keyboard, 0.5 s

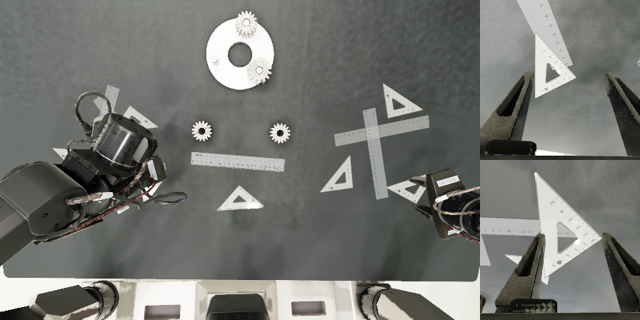R 350 491 -144, 0 100 -2, 30 -2 -95, 54. L -197 499 -94, -4 100 1, 98 4 20, 66. Camera 563, -1 99 -16, 100 1 0

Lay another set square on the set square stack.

R> x13 L> a125 f4 w1 q56 l2
